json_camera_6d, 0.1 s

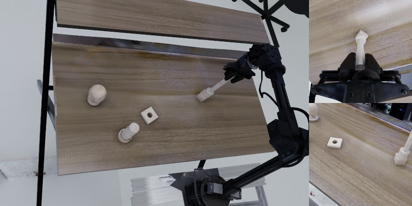R 241 -82 885, -41 36 84, -91 -28 -31, 14. Camera 779, 41 -37 -83
{"arm": {"position": [0.241, -0.082, 0.885], "rotation": [-0.127, 0.889, -0.439, -0.905, -0.285, -0.315], "gripper": 0.014}}

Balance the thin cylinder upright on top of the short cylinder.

{"arm": {"position": [0.240, -0.079, 0.887], "rotation": [-0.131, 0.887, -0.444, -0.905, -0.289, -0.311], "gripper": 0.000}}
